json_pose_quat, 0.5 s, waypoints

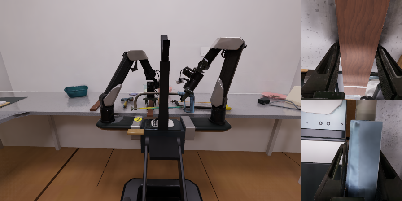R 94 -136 114, -2 51 -86, 100 2 -1, 25. L 178 75 17, -8 -1 -100, 1 -100 0, 42. Camera -787 40 389, 95 3 -31, 4 -100 0
{"right": {"position": [0.094, -0.136, 0.114], "rotation": [0.192, -0.677, -0.687, -0.181], "gripper": 0.025}, "left": {"position": [0.178, 0.075, 0.017], "rotation": [0.003, 0.999, 0.006, -0.038], "gripper": 0.042}}

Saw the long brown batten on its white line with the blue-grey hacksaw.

{"right": {"position": [0.094, -0.134, 0.105], "rotation": [0.183, -0.679, -0.689, -0.175], "gripper": 0.000}, "left": {"position": [0.179, 0.073, 0.016], "rotation": [0.004, 0.999, 0.005, -0.037], "gripper": 0.000}}
